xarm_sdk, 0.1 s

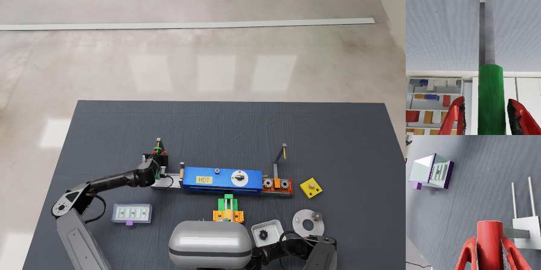R 230 10 102, 46 71 -53, 23 -68 -70, 18. L 565 214 175, 71 -5 -70, 8 100 1, 29. Camera 62 -3 1261, 48 2 -88, -1 -100 -2
right.set_servo_cartesian([229.7, 9.6, 101.8, -127.3, -28.3, -13.4])
right.set_gripper_position(168)
left.set_servo_cartesian([565.4, 213.9, 175.2, 179.4, 45.3, 175.0])
left.set_gripper_position(270)

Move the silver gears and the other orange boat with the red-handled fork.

right.set_servo_cartesian([229.4, 9.4, 101.7, -127.3, -28.3, -13.4])
right.set_gripper_position(0)
left.set_servo_cartesian([557.1, 216.2, 177.0, 179.5, 45.4, 175.7])
left.set_gripper_position(280)
